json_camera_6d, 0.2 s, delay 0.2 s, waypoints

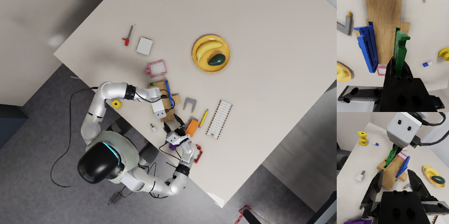R 8 36 1214, -53 -80 30, 70 -61 -38, 61. L -63 -72 1248, -1 3 100, -98 22 -1, 11. Camera 1327, 0 -4 -100
{"right": {"position": [0.008, 0.036, 1.214], "rotation": [-0.479, -0.010, -0.878, 0.702, -0.605, -0.376], "gripper": 0.061}, "left": {"position": [-0.063, -0.072, 1.248], "rotation": [0.216, 0.976, -0.023, -0.976, 0.216, -0.013], "gripper": 0.011}}

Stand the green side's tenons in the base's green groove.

{"right": {"position": [0.008, 0.037, 1.215], "rotation": [-0.483, 0.001, -0.876, 0.696, -0.606, -0.384], "gripper": 0.060}, "left": {"position": [-0.062, -0.071, 1.255], "rotation": [0.205, 0.979, -0.017, -0.979, 0.205, -0.006], "gripper": 0.000}}
